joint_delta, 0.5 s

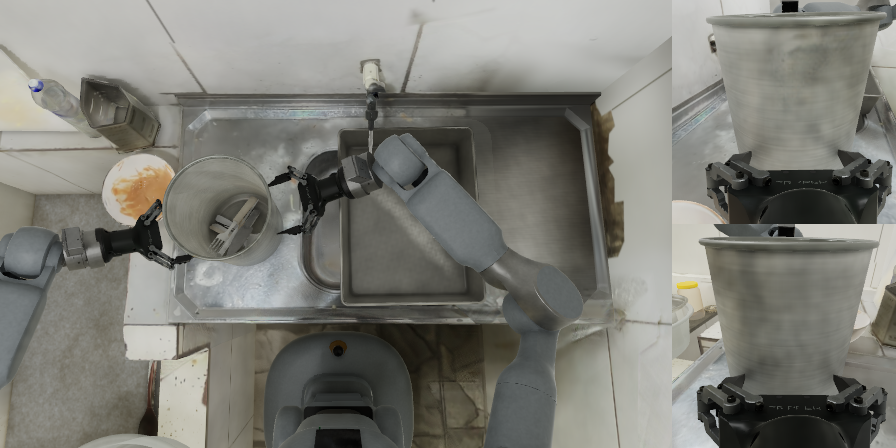R joints -1 69 -41 68 43 -10 -65, 492 142 551, -23 89 -39, 97 25 0, 102. L joints 142 7 -80 -84 -70 -15 65, 454 290 549, 24 -89 -39, -97 -26 0, 102. Camera 307 0 1423, 18 0 -98, 0 -100 0

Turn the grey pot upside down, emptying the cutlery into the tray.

R501502500498499499500500 L503503500502499498499499
